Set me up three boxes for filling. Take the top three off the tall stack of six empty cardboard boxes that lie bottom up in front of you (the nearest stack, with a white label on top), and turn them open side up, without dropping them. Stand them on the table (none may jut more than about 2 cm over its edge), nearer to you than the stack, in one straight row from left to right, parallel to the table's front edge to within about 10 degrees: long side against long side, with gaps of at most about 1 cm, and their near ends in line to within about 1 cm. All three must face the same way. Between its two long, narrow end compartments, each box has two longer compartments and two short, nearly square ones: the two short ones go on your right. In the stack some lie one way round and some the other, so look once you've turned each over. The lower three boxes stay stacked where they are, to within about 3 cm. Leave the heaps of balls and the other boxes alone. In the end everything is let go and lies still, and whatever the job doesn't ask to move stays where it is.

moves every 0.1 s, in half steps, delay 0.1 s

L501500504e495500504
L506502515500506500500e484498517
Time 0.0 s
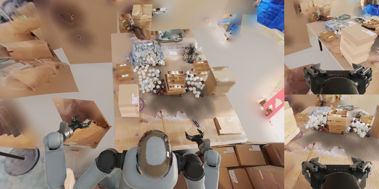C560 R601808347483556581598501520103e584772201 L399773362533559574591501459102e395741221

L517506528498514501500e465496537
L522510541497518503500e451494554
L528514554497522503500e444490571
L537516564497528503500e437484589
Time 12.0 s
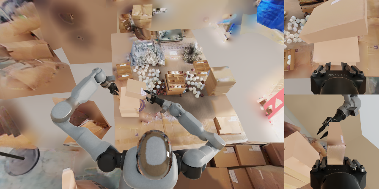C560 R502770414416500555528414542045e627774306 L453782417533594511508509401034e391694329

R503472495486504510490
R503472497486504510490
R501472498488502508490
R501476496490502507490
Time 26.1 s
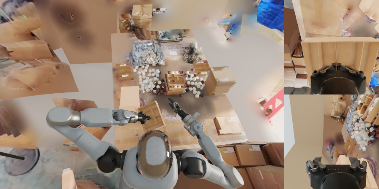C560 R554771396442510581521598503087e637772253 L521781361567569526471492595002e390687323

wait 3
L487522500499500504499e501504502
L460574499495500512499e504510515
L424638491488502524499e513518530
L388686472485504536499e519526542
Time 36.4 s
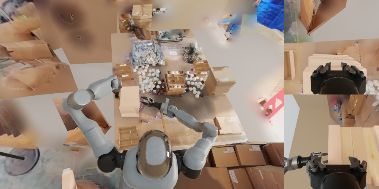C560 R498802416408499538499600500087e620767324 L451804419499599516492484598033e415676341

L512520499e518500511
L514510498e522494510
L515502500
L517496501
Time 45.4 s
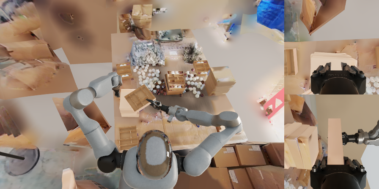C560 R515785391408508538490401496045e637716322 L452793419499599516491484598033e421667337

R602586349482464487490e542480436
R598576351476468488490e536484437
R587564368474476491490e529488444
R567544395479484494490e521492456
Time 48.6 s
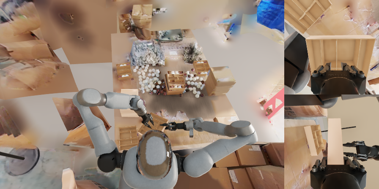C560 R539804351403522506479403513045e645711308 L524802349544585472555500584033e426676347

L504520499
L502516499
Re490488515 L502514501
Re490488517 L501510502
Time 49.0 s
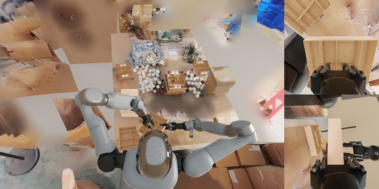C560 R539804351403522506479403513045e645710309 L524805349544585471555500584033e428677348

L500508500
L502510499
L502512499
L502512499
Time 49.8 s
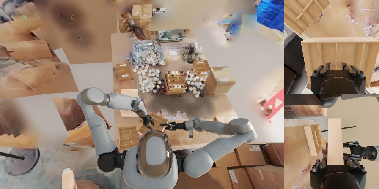C560 R539804351403522506479403513045e644709311 L525807349544585472555500584033e429679350

L500502500500500500467
L500502500500500500478
hold
hold
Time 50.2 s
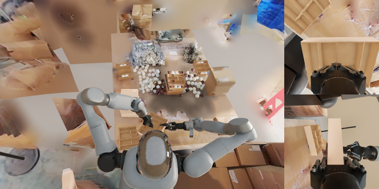C560 R539804351403522506479403514045e643709311 L525807349544585472555500584002e429679350

hold
hold
R500498500500500500540
R500498500500500500540
R500500500500500500539
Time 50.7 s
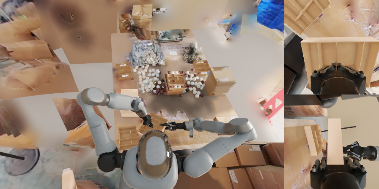C560 R539803351403522506479403513068e643708312 L525808349544585471555500584002e429679350

R500502500500500500520
R500500500500500500506
hold
hold
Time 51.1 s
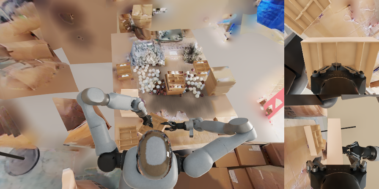C560 R539803351403522506479403513087e644709310 L525808349544585471555500584002e429679350

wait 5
R503500503501502502500e504504493
R513498515501510502500e516512475
R529494529501518504500e529520448
R545488539500526506500e537530420
R566490547499532504500e541536398
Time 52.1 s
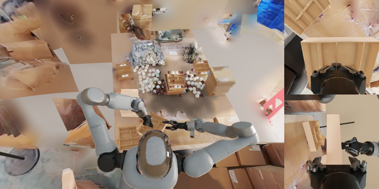C560 R544802356403520517483403515087e648712300 L525808349544585471555500584002e429679350

R587488549501538504500e537538379
R606486548501542504500e529538362
R624488539499544502500e518538353
R638488529500544500500e504532351
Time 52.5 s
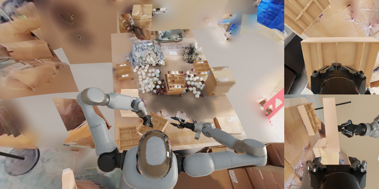C560 R568800366414518547490402520087e653720271 L525808349544585471555500584002e429679350

R644490514500544500500e490526353
R644492500498542499500e481518364
R632494487497538497500e473512379
R613492481499532496500e471508400
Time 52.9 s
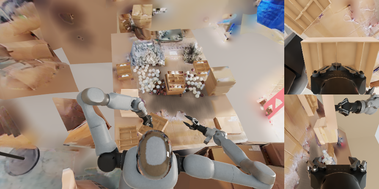C560 R594799366429520567494403523087e651724249 L525808349544585471555500584002e429679350

R586494479499522498500e474506426
R550496487499512498500e484504459
R522498496e493500483
R504496499
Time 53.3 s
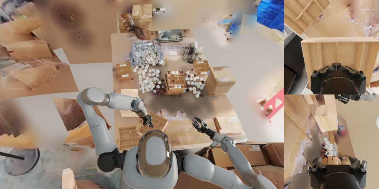C560 R605798363437522574495403524087e648725237 L525808349544585471555500584002e429679350

hold
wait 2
L502502499500498500499e502502501
L514512498499492498499e506508507
L526524497497482497499e510516514
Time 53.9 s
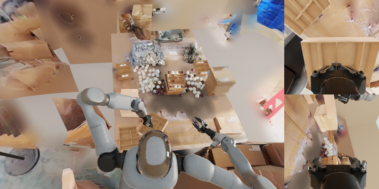C560 R605798363437522574495403524087e648725237 L526808350546585473552499585002e430680351

L532540495495474497499e514526521
L530552495496468501499e519532524
L521562494497462503499e522538525
L510570491498460507499e522542527
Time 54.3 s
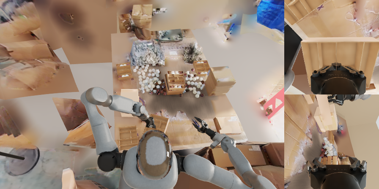C560 R605798363436522574495403524087e648725237 L533818351552584484530500595002e433686355

L490580486498462513499e524546526
L476582482499464517499e524548526
L463580480500466521499e523548522
L452574472500472523499e522546519
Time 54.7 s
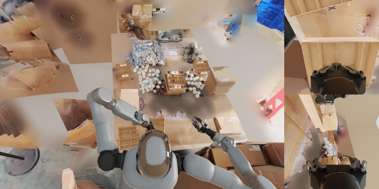C560 R605798363436522574495403524087e648725237 L528836349543591499499501600002e438696360

L448564471500478521499e519542515
L450552473501484518499e516534512
L456538477501488516499e511526509
L474522481499494511499e507516504
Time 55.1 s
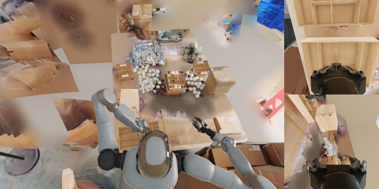C560 R605798363436522574495403524087e648725237 L520845345532595504488500599002e441702363

L490510493e502508501
L498502499
hold
hold
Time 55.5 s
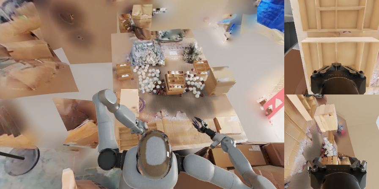C560 R605798363436522574495403524087e648725237 L518846344530595504488500599002e442703363

hold
L492506500
L487510500
L483514499
L485512498e479518500
L489508499e479518500
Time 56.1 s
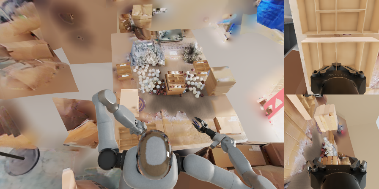C560 R605798363436522574495403524087e648725237 L516848343530595504488500599002e440705363

L494506500
L496506499
L492506500
L490506501
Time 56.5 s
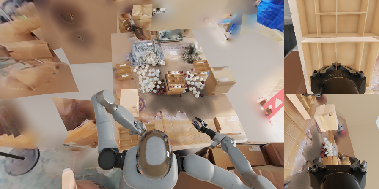C560 R605798363436522574495403524087e648725237 L515849343530595504488500599002e438707363

L494508502
L498510501
L498508501502498499533
L498504501502498499533
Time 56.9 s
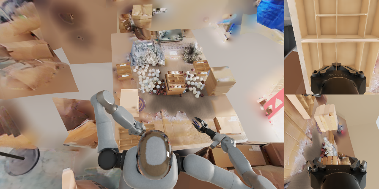C560 R605798363436522574495403524087e648725237 L514851343530595505487499599016e438708363

L499502498500500500525
L498502499500500500508
L498500499
hold
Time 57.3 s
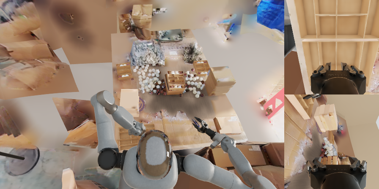C560 R605798363436522574495403524087e648725237 L514851343530595505487499599033e438707363

hold
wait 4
L504484501502508501500e506484498
L508446500510526505500e521442492
L508402498520544513500e536394481
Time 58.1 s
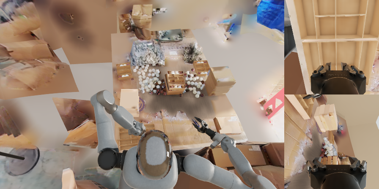C560 R605798363436522574495403524087e648725237 L514846343528596506495496600033e440701361

L494378493529556521500e544366464
L474380491533556526500e542364450
L461402495528546525500e534384446
L467440495518530518500e522426460
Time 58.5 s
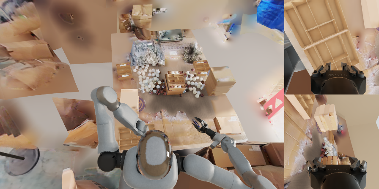C560 R605798363436522574495403524087e648725237 L510823344516597518534477591033e447680355

L484476496509512508500e511470482
L497494497
hold
hold
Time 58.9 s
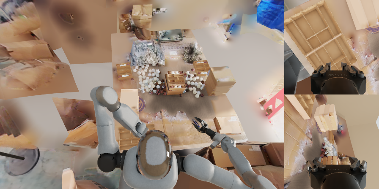C560 R605798363436522574495403524087e648725237 L508820344514597521539475588033e447673351

hold
L507498508499500498500e494500500
L521490538499496490500e470502496
L541476582502490479500e435508492
L543460625504484472500e406514486
L530446658505482467500e384522475
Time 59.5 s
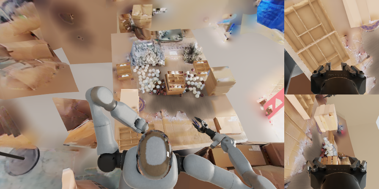C560 R605798363436522574495403524087e648725237 L515816356525594522532471590033e436675349

L499434690509482466500e368530463
L454430705512480469500e363540451
L401434704512480478500e363548438
L352448687513482486500e370556427
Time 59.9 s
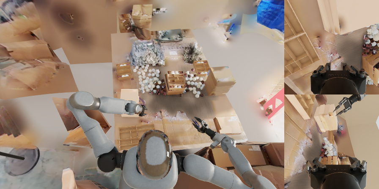C560 R605798363436522574495403524087e648725237 L504801399543584533513458590033e407684338

L314466661510482493500e381562420
L288488622508480498500e397564418
L287506585502480501500e416560420
L308520548499484504500e436554431
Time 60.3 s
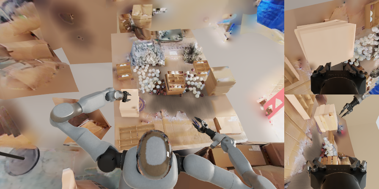C560 R605798363436522574495403524087e648725237 L463799420539583540503455589033e388695324

L347522524500488506500e455542446
L405518509497492505500e476526467
L464506504e492510488
L495498504
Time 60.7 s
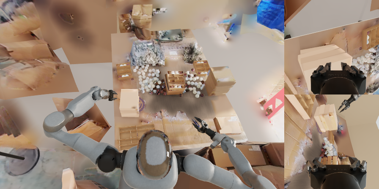C560 R605798363436522574495403524087e648725237 L447802422535584541500456590033e381701317

L500500500
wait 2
R499502504e502498508
R499508517499496496500e510494526
R496514537499492490500e520488555
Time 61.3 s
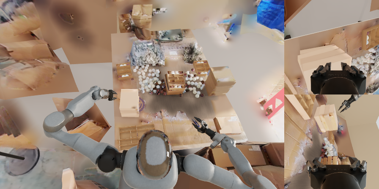C560 R605799364436523573494403525087e649724241 L447802422535584541500456590033e381701317

R490518557502488485500e526486582
R473526572501484483500e529490606
R453532589503480482500e525498628
R427536600506478486500e516510647
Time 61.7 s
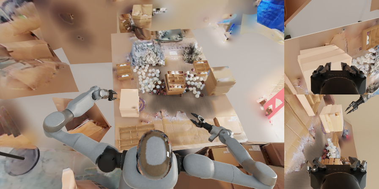C560 R600804378431530566479405522087e653723260 L447802422535584541500456590033e381701317

R395540606508476491500e502528658
R366540606509474495500e487544662
R336540602511476501500e467564660
R310538591510478507500e451580652
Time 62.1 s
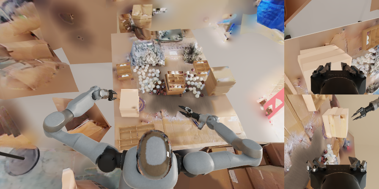C560 R574811399422529555473404511087e650731290 L447802422535584541500456590033e381701317

R293532575510482514500e433592636
R288524560510486520500e420598617
R293518542507488523500e412600597
R310510528505492524500e409594574
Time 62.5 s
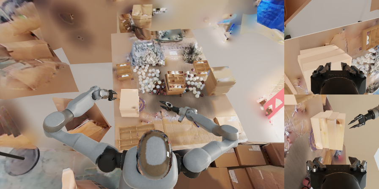C560 R531816412413515547484401502087e637749314 L447802422535584541500456590033e381701317

R333500520502496522500e416584554
R364496511501500518500e425570536
R402494506500502515500e444550523
R443498504498500509500e464530513
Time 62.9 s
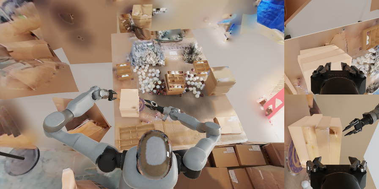C560 R502815414411502546497400500087e623763324 L447802422535584541500456590033e381701317

R478500504e485514504
R499500504
hold
hold
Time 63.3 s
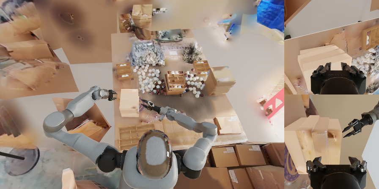C560 R499815414411501546499400500087e620766325 L447802422535584541500456590033e382701317

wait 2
R490502501 L502508499498500499500
R482504501502502501500 L504518499494500500500
R484502501 L506522500492500500500
R491502498 L509520502494500500500
L504520501492500500500
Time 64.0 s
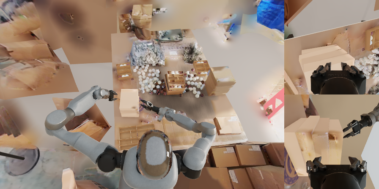C560 R497816414411500546499400500087e618767325 L448806422535586537500460592033e383700320

L504522501492500500500
L506520505494500500500
L506522500492500500500
L506520500492500500500
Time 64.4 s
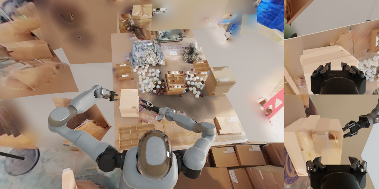C560 R497816414411500547499400499087e618767325 L448811422535588532500466594033e386700325

L507518502494500500500
L504520501492500500500
L506522500492500500500
L507520504494500500500
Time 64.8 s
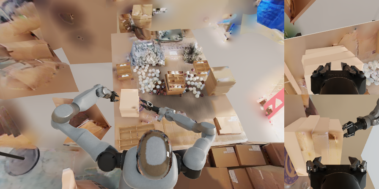C560 R497816414412500547499400499087e618767325 L450815422535590527500471596033e389700329

L506522500492500500500
L511510501
L516500504
L520494503
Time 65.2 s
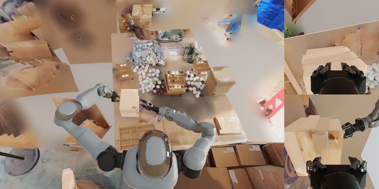C560 R497816414412500547500400499087e618767325 L452817422535591524500475597033e392701333

L523492500
L525492499
L527490500
L527490500
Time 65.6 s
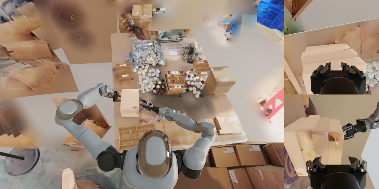C560 R497816414412500547500400499087e618767325 L456816422535591523500475597033e393700334

L527492500
L525496499
L520498498
L518498499
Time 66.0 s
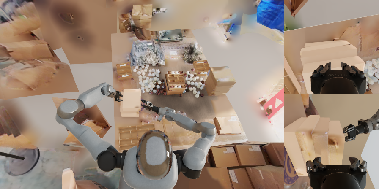C560 R497816414412500547500400499087e618767325 L460815422535591524500475597033e394699335

L514500498
L512500499
L512500499
L514500498
